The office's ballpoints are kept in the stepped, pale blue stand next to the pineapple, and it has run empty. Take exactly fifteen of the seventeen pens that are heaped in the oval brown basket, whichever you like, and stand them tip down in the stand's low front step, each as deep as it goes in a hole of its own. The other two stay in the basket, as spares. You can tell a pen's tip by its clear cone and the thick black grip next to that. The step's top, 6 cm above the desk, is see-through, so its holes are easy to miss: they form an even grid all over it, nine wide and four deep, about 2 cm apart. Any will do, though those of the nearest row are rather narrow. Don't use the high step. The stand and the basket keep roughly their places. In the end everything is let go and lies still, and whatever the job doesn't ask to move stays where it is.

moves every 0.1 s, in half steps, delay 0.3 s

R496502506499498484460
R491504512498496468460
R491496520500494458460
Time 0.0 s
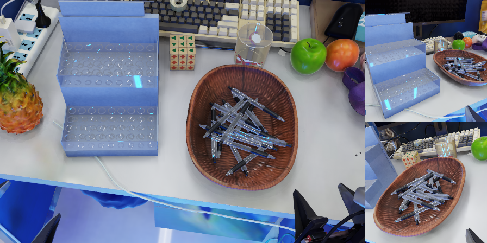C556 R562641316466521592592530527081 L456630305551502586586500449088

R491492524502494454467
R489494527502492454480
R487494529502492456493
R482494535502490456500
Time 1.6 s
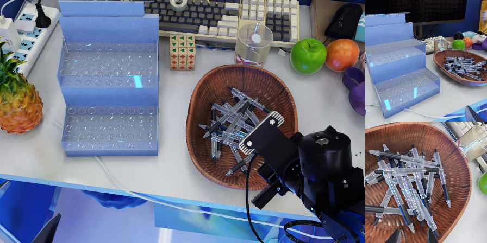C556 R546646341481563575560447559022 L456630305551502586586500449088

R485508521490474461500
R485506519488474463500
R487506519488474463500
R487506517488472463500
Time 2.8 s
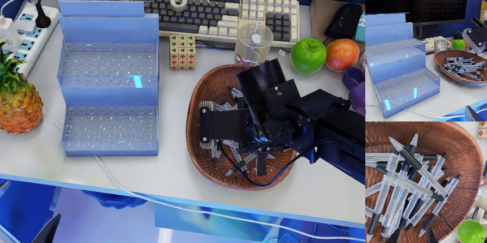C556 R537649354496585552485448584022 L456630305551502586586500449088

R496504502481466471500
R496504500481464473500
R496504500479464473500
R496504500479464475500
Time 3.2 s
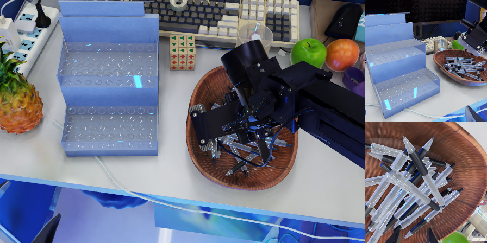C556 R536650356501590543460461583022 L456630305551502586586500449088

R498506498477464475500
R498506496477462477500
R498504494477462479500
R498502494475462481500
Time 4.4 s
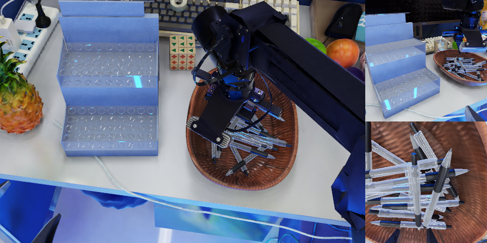C556 R533651360514597519416501554022 L456630305551502586586500449088

R501500490
R500498492
R500498494
hold
hold
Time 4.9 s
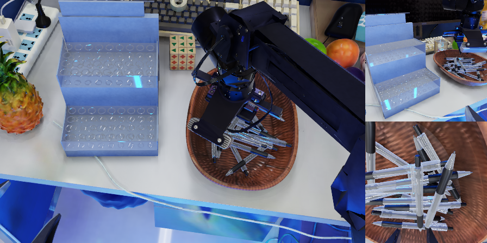C556 R533652359514597517416503554022 L456630305551502586586500449088

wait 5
R494512494502500500500
R489522485504500500500
R485536489508500502500
R488544495510500503500
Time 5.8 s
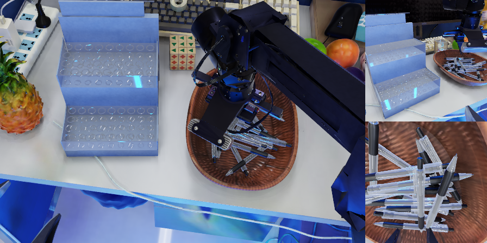C556 R533652358514598517415503553022 L456630305551502586586500449088

R496544508510502503500
R501536516508502500500
R503526518506502500500
R505524514
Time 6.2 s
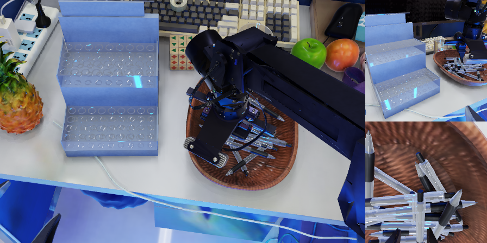C556 R531661355512597520414501551022 L456630305551502586586500449088

R505524510
R506522508
R506516508
R506512506
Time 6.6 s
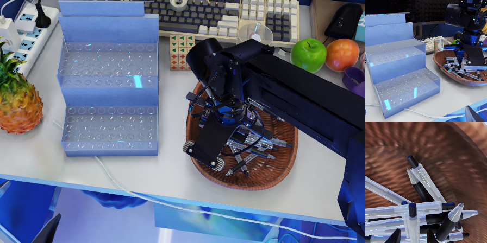C556 R531664357512597521415499552022 L456630305551502586586500449088

R506508506
R506506504
R504506504500502498478
R504506504500502498478
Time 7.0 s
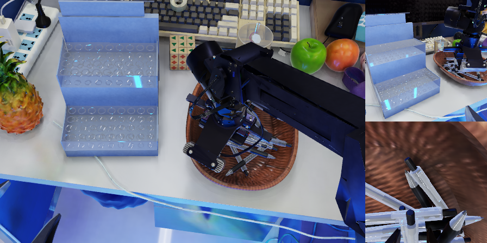C556 R531665357512597521415499552022 L456630305551502586586500449088

R504504504500502498492
R502502502500502500492
R502502500500502500492
R500492500
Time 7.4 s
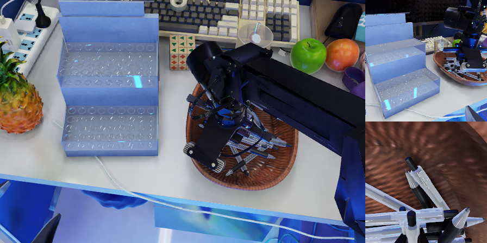C556 R532666357513597522415499552009 L456630305551502586586500449088

R500480500
R500464500
R500452498
R500448498508510506492
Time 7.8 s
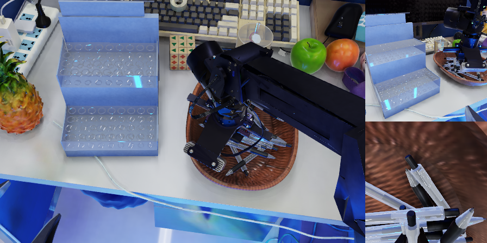C556 R532665358513597521415500552009 L456630305551502586586500449088

R500448498515522515492
R498450502519530521492
R496452504521534523492
R494452504521534527492
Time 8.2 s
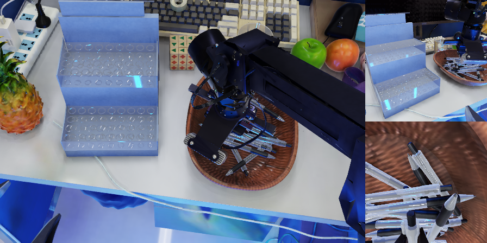C556 R532657357511596524418495557009 L456630305551502586586500449088

R494450504521534527492
R494466504513522519492
R494482504505510510492
R496494500
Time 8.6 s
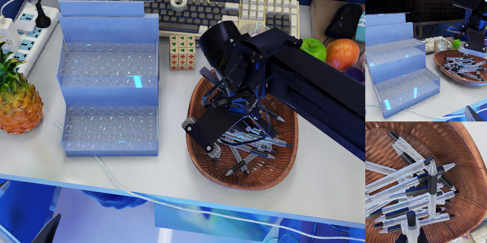C556 R532648358504593535435476572009 L456630305551502586586500449088

R496496500
R496496500
R496496500
R496496500
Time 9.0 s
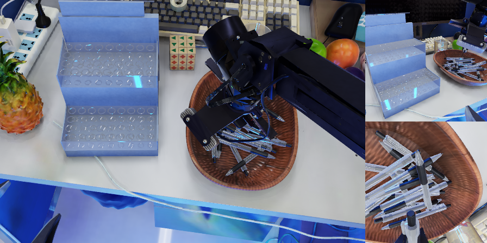C556 R532647358503593536437474573009 L456630305551502586586500449088

R498496502
R498496500
hold
hold
hold
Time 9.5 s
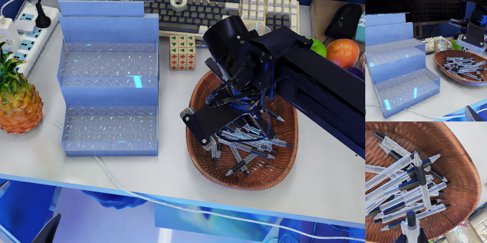C556 R532647358502593537438473573009 L456630305551502586586500449088

hold
R488498501508512508492
R476494503513524519492
R460488504517530525492
R456484506519532527492
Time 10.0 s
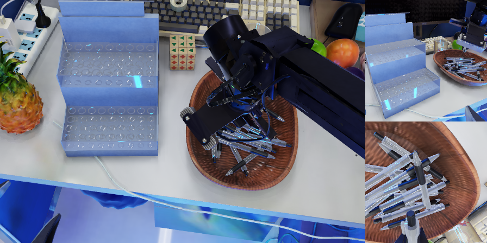C556 R531647358502593538440471575009 L456630305551502586586500449088

R446482505517534527492
R440478507517534527492
R432476505517534529492
R428478506517534529492
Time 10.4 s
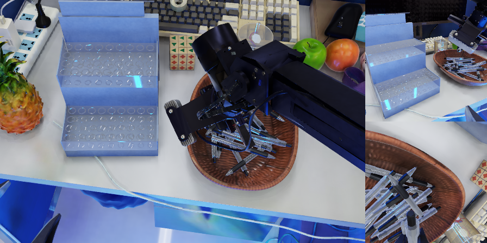C556 R522645358495588547460455580009 L456630305551502586586500449088

R456486508509524518492
R456486508509522520492
R444482505513526525492
R454486506511520519492
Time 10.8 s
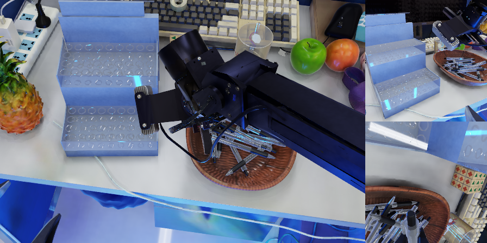C556 R509641357489583555483444581009 L456630305551502586586500449088

R450484505509520522492
R444480507511524527492
R458484506509520520492
R452484504509518522492
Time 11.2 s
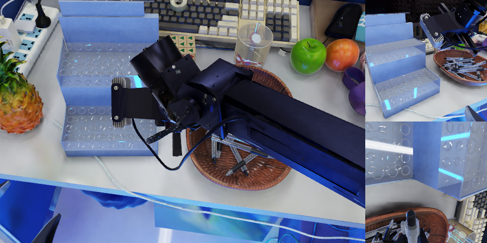C556 R501638357486578561500439579009 L456630305551502586586500449088

R443480509511524527492
R454484508509518520492
R452484504509518524492
R448480507510524531492
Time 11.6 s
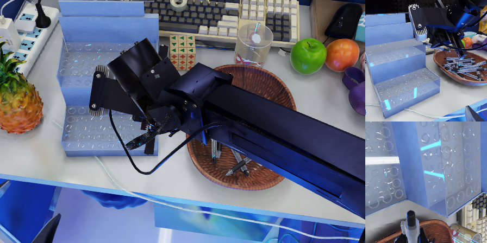C556 R491635357483572567519436574009 L456630305551502586586500449088

R436476507512526537492
R438478505512524539492
R447480509512524541492
R451480512512524541492
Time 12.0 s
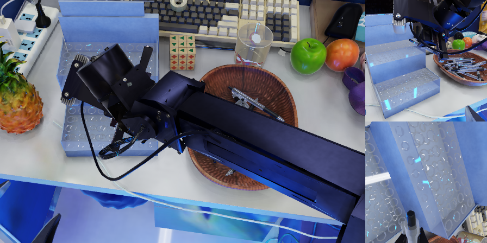C556 R480633357478566572539438568009 L456630305551502586586500449088

R453480512510524543492
R455480510510522543492
R461482510510520545492
R463482510510520545492
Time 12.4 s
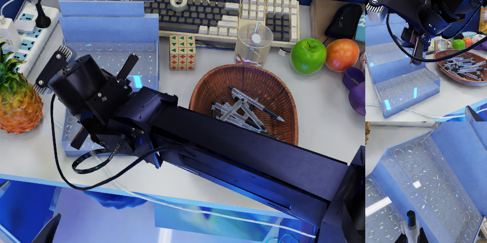C556 R471630357474556579561447558009 L456630305551502586586500449088

R467486510508518544492
R471492511508516544492
R473492511508516546492
R475490511508514546492
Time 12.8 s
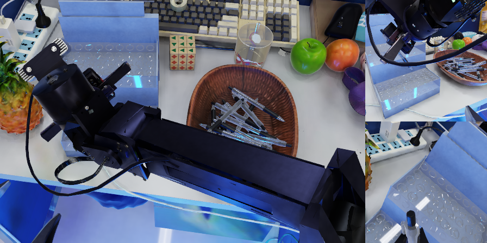C556 R463628358469545584579463549009 L456630305551502586586500449088

R478490509506512546492
R482490509506512546492
R484494509504510534492
R484496509503506522492
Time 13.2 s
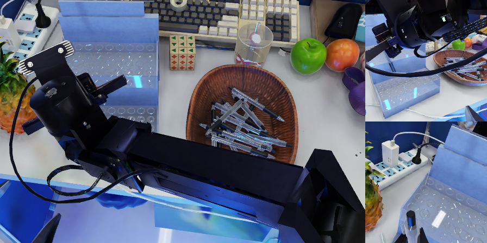C556 R459628359464533588590485542009 L456630305551502586586500449088

R486496509503504514492
R487494511504504508492
R487494511504504506492
R492496510
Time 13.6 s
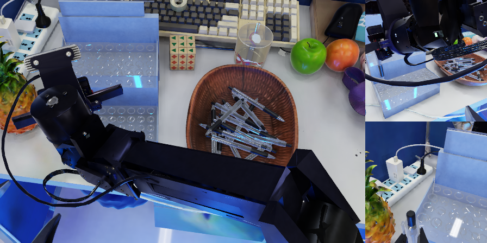C556 R456628361463526589592499539009 L456630305551502586586500449088

R496498506
R500496504
R500496502
R500496504
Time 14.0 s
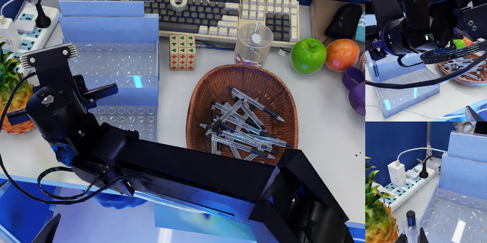C556 R454628362463525589592500538009 L456630305551502586586500449088

R500496502
R500496502
hold
hold
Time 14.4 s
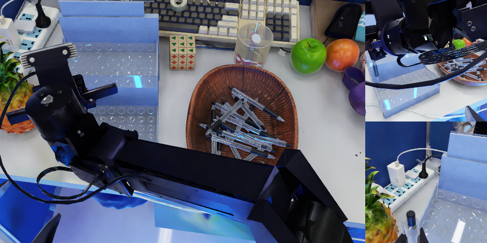C556 R454628362463525590593500538009 L456630305551502586586500449088

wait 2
R500502506498500498492
R499508510
R499516512496498496492
R501524516496498496492
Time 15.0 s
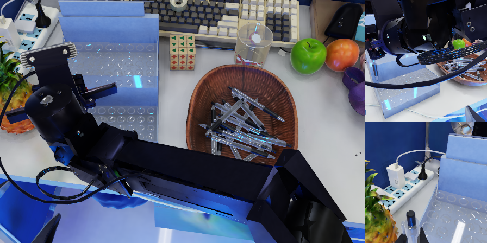C556 R454627362464524590593501537009 L456630305551502586586500449088

R499526510
R500526506
R498526502
R500530502
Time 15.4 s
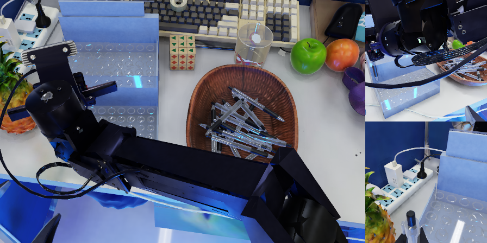C556 R454631365464526590593500537009 L456630305551502586586500449088

R500538502
R500544504
R500546504
R500546502
